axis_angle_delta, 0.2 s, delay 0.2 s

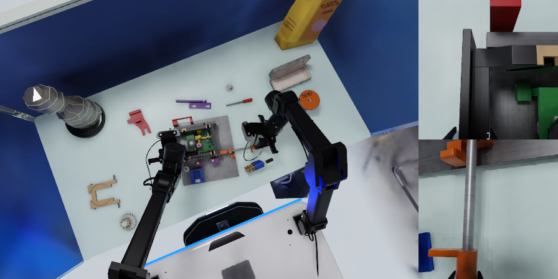R 328 -247 27, -32 53 -78, 86 -19 -48, 14. L 435 45 59, 54 -12 -83, -21 -98 1, 22. Camera 284 -35 968, 14 -6 -99, -37 -93 0

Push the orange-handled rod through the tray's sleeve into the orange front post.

right position: 0.2 1.1 -0.2; rotation: 0.24 0.97 0.04 3.3; gripper: 0.0
left position: 0.0 0.0 0.0; rotation: -0.07 -0.81 -0.59 0.2; gripper: 2.1
